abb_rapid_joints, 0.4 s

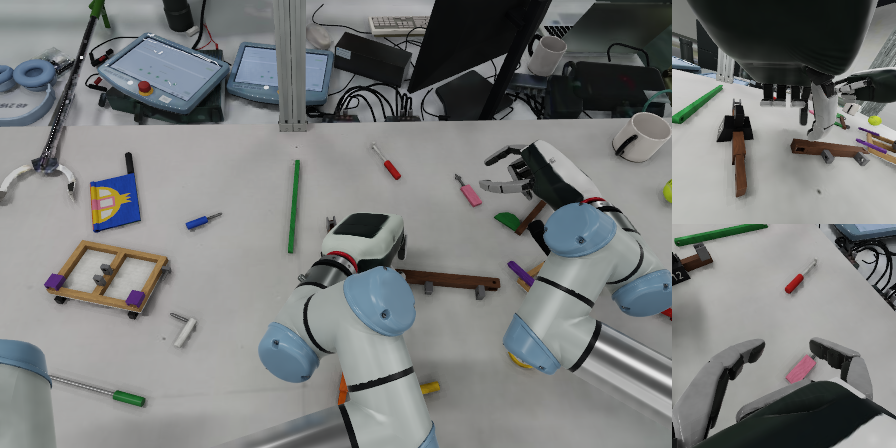R joints 46 -67 95 -226 -54 -50, 717 -376 122, 34 68 -65, 90 -43 3, 46, tips 28 101 207, 30 160 208, 11 102 144, -14 105 142, -31 108 141. L joints -18 -162 -65 42 54 -281, 547 -191 59, -5 -49 -87, 99 -13 2, 29, tips -29 99 210, -32 142 212, -15 98 148, 10 103 143, 26 109 140. Camera 189 -13 804, 52 -6 -85, -5 -100 4
T_ROB_R: MoveAbsJ [46.1,-67.0,95.2,-226.0,-54.5,-49.9], vmax, fine, tool0;
T_ROB_R: g_MoveTo 46.0;
T_ROB_R: Set_thumb [28.5,101.3,207.2];
T_ROB_R: Set_index [30.5,159.7,207.8];
T_ROB_R: Set_middle [11.0,102.3,144.2];
T_ROB_R: Set_ring [-14.0,104.6,142.1];
T_ROB_R: Set_little [-31.4,107.9,141.2];
T_ROB_L: MoveAbsJ [-18.3,-161.8,-64.8,41.9,54.4,-280.7], vmax, fine, tool0;
T_ROB_L: g_MoveTo 28.9;
T_ROB_L: Set_thumb [-29.0,99.2,210.5];
T_ROB_L: Set_index [-31.8,141.7,212.1];
T_ROB_L: Set_middle [-14.5,97.9,147.9];
T_ROB_L: Set_ring [9.7,103.3,143.3];
T_ROB_L: Set_little [26.4,108.6,140.5];

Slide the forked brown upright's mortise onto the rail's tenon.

T_ROB_R: g_MoveTo 53.0;
T_ROB_R: Set_thumb [28.3,101.8,207.0];
T_ROB_R: Set_index [30.4,159.1,207.7];
T_ROB_L: MoveAbsJ [-17.7,-163.4,-58.5,37.0,54.5,-280.9], vmax, fine, tool0;
T_ROB_L: g_MoveTo 35.8;
T_ROB_L: Set_thumb [-29.0,99.4,210.4];
T_ROB_L: Set_index [-31.8,141.5,212.1];
T_ROB_L: Set_ring [9.7,103.3,143.1];
